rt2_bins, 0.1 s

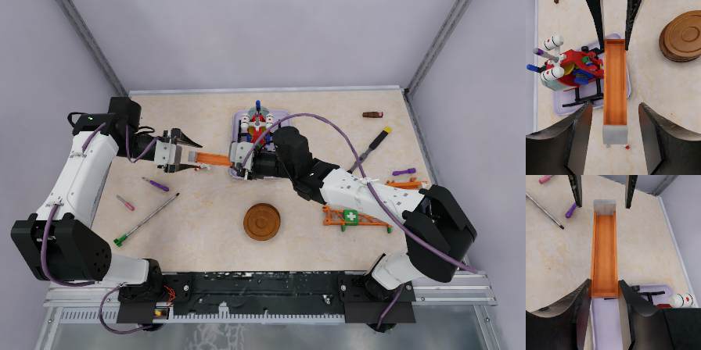R 285 75 220, 28 93 -24, 88 -14 46, 29. L 287 170 246, 8 -90 -42, -87 14 -47, 49. Camera -114 -18 855, 49 2 -87, 0 -100 -2

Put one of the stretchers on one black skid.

0 128 128 128 128 128 128 255 128 128 128 128 128 128 112
